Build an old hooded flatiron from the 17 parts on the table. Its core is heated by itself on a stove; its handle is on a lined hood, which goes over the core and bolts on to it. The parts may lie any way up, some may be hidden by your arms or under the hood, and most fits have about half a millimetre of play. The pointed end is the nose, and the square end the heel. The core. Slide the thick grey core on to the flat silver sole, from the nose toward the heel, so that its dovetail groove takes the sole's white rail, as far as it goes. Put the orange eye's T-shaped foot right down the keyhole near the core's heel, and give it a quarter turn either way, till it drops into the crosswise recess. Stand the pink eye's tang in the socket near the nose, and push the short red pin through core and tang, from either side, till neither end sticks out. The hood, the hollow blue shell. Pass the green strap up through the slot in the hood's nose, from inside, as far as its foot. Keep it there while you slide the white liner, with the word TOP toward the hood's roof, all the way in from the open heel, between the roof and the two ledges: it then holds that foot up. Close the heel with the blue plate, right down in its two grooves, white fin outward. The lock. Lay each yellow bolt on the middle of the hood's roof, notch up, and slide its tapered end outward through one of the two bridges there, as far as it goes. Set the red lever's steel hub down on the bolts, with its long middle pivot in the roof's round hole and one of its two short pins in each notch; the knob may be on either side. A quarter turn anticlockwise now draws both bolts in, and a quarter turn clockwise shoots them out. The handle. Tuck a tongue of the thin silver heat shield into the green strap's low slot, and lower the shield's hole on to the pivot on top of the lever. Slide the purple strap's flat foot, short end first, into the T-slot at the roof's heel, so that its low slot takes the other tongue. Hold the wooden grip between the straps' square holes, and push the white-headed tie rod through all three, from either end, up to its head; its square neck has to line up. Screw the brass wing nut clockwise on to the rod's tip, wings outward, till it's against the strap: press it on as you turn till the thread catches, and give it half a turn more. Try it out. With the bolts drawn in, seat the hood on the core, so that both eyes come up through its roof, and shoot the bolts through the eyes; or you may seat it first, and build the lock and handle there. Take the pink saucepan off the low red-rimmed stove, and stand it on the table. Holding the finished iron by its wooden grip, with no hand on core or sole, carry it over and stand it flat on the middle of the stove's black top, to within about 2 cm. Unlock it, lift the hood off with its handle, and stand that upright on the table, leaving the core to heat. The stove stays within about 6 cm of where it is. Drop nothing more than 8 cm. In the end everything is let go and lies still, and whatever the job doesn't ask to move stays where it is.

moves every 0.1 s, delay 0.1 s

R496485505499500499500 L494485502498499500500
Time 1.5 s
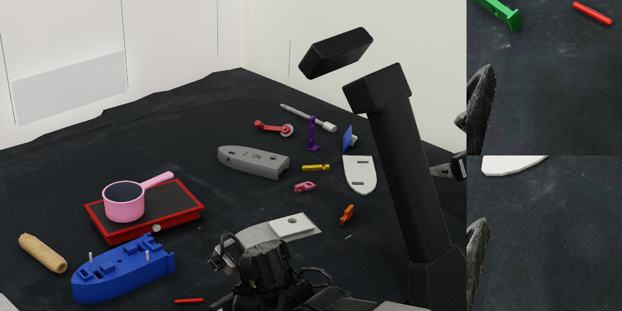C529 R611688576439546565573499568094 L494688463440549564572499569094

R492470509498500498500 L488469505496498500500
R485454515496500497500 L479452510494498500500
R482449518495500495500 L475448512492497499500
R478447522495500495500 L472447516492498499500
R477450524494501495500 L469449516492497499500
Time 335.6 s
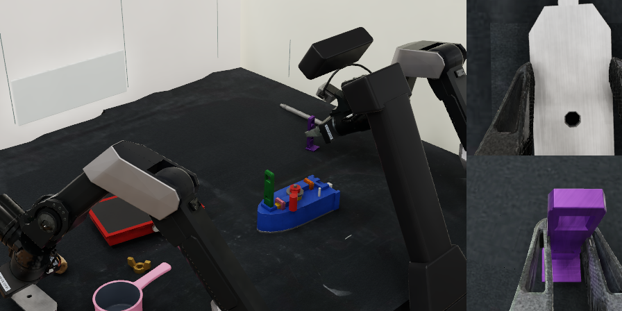C529 R547702638429550549556498583022 L407703492461582542570497571048

L514458515502507506490
L519454518502509505490
L512461515503507506490
L512461515503507506490
L519462516502509505490
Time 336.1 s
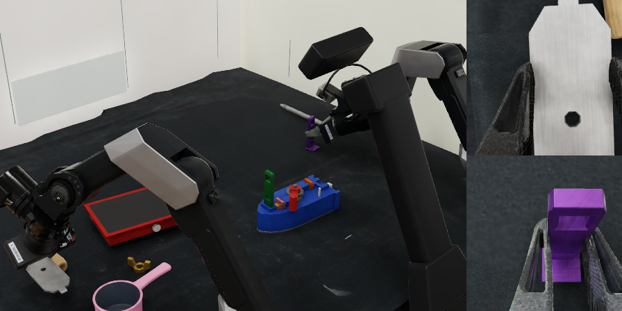C529 R547702638429550549556498583022 L415693496466582546577497564048

L524457519502510505490
L514463515503507507490
L515465516503507507490
L522467517503509505490
L529464519503511504490
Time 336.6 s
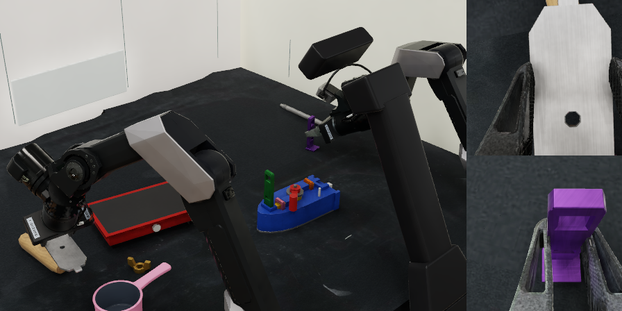C529 R547702638429550549556498583022 L426684502472582550584495554048

L517468514503507506490
L518471515503508506490
L526474517502510505490
L532473519502511505490
L533473519503512505490
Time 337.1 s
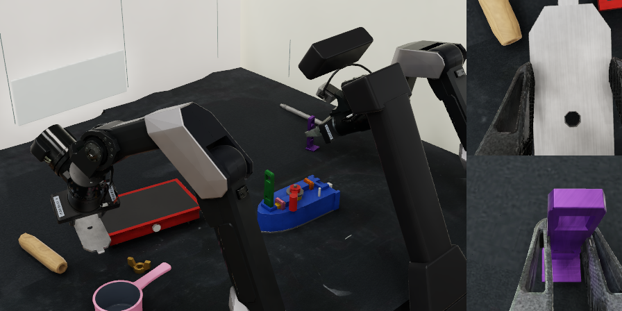C529 R547702638429550549556498583022 L438678509480581555592495540048

L534476519503512505490
L533479519503512504490
L521481512503508504490
L520482511503507504490
L527483515503509504490
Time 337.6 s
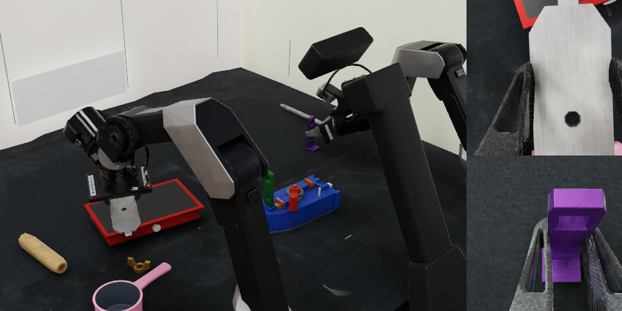C529 R547702638429550549556498583022 L451674516489580559597495525048

L534481519504512504490
L520482511504507504490
L520482511504507504490
L526482514504509504490
L533480518505512503490
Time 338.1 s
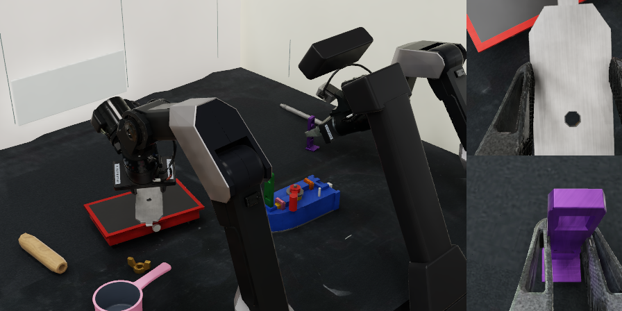C529 R547702638429550549556498583022 L464673523497579561599495511048

L519482511504507503490
L518483511504507503490
L523482515504509504490
L531482519505511502490
L518485513504506502490
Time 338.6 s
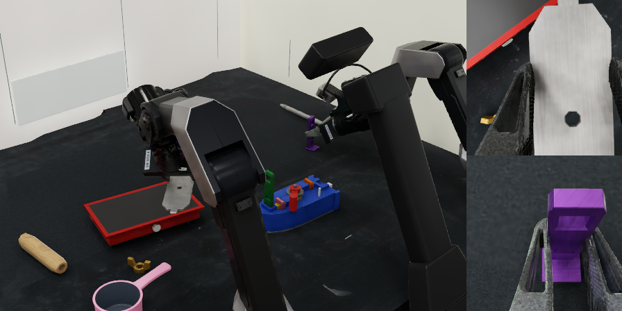C529 R547702638429550549556498583022 L478670529508579561600495493048

L517486513504506502490
L523484516504509502490
L530483519505511502490
L517486513504506502490
L518486513504506501490
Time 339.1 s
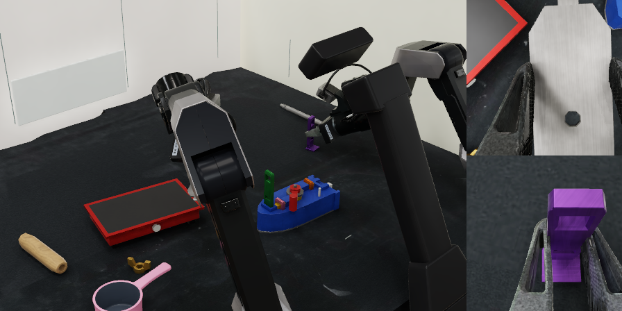C529 R547702638429550549556498583022 L493668536518578560597495477048

L522485516505508502490
L530484520505511501490
L517487513504506501490
R500492495500498501490 L517487514504506501490
R499484490500497501490 L522485516504508501490
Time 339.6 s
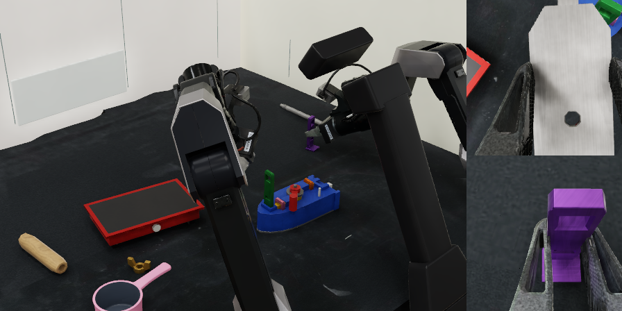C529 R547702638428550549556498583022 L504666542526578558593496464048

R499478488500497502490 L530482520506511500490
R498478492501497503490 L517488514504506501490
R497477485502494505490 L517491514504506501490
R496478476502491507490 L523490517504508500490
R496476471503489508490 L529489520505510500490
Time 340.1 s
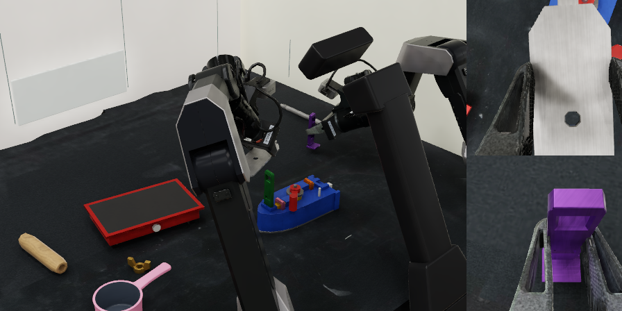C529 R546697630423549541548501588022 L518664549536576554586496449048

R497481482503493506490 L517492515504506500490
R498482481502493506490 L517497514503505500490
R497481473502490507490 L523498516504508500490
R497478467502489508490 L529498519505510499490
R497482479502493506490 L518499514503506499490
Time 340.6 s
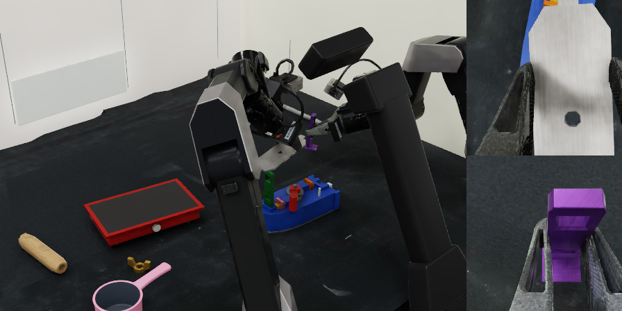C529 R545691618413540529533504594022 L531667555544575549577497436048

R498482479502493506490 L517502514503505500490
R497480473502490507490 L521504516505507500490
R497478467502488508490 L527506518505509499490
R498482479502493506490 L516504513503505499490
R498483478502493506490 L510509515503504499490
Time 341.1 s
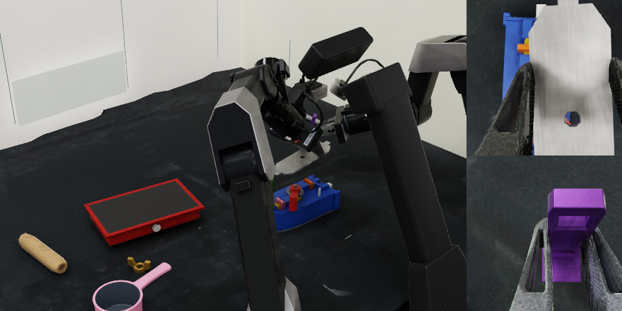C529 R543686608407534517520505598022 L542673560550575543568497427048

R498481471502490507490 L508513518504505500490
R498479468502489508490 L509514521504504500490
R499483481501493506490 L505510515503502500490
R499485484501494505490 L497508510503500499490
R499487484502495504490 L489505509504499499490
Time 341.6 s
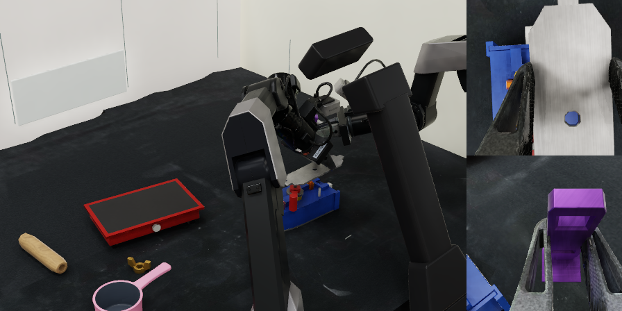C529 R542681596403526503505505600022 L548684566554575539561497421048

R499486484502495505490 L486503508504498500490
R499487487501495505490 L488499507504498500490
R499489489501496504490 L491497506504499500490
R500490491501497503490 L491496506504498500490
R500489491501497503490 L492495506504498499490
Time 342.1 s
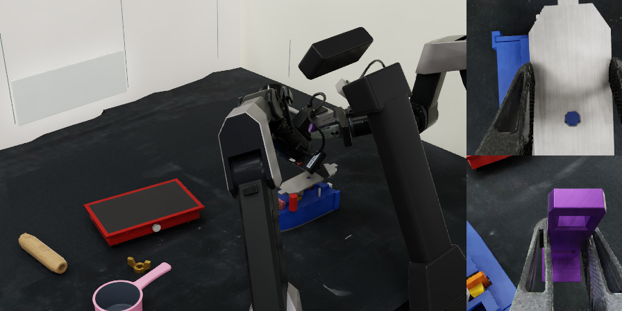C529 R541679590403522497498505600022 L545689568554575539562497421048

R500490492501497503490 L492495505503499499490
R500490492501497503490 L491494506504499500490
R500491492501498503490 L491495507504498501490
R500492494501499503490 L492494506504498500490
R501493497 L493494504503498500490
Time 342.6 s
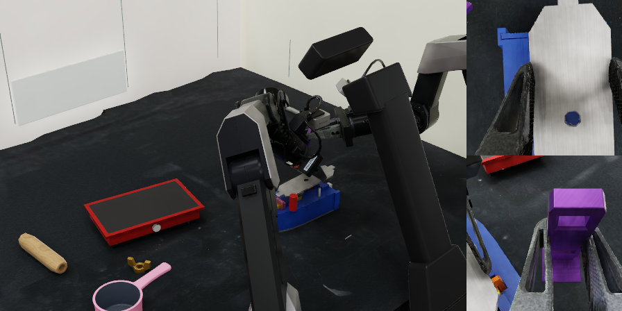C529 R541677587402520493494504600022 L544691568554574540561498421048

R501494499 L493493503
R500494500 L493493503
R500494500 L494493503
R500494500 L494493503
R500495500 L495493503
R500496500 L496495502
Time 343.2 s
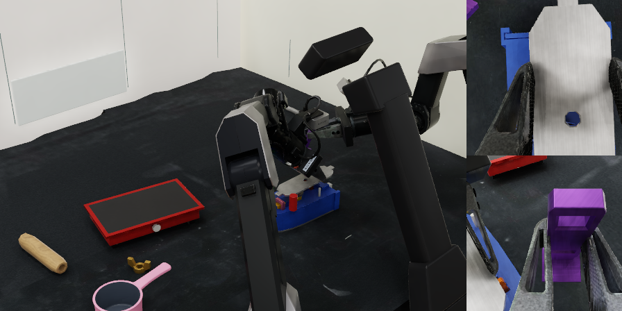C529 R541676587402519493494503600022 L544691569554573541562498421048

R500498499 L497495502
L498495501
L500495501
L500496501
L500498501
